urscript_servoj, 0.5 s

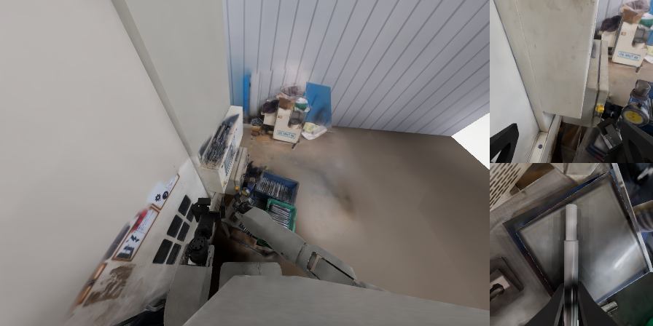R joints -14 -9 56 68 -42 -46 -37, 478 62 66, 41 0 -91, 43 -88 20, 11. L joints -39 3 -3 -131 2 22 -4, 398 204 396, 94 0 -34, 0 -100 1, 89. Torso joints -118. Base. Camera 158 60 995, 60 0 -80, 0 -100 1
servoj([-0.2520, -0.1520, 0.9856, 1.1944, -0.7385, -0.7973, -0.6501]) # right
rq_move(223) # right
servoj([-0.6731, 0.0464, -0.0488, -2.2859, 0.0406, 0.3824, -0.0732]) # left
rq_move(2) # left
set_torso([-0.118])
set_base([0.000, 0.000, 0.0000])

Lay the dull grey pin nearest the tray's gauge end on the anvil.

servoj([-0.2525, -0.1570, 0.9821, 1.1985, -0.7387, -0.7948, -0.6536]) # right
rq_move(255) # right
set_base([0.000, 0.000, -0.0002])
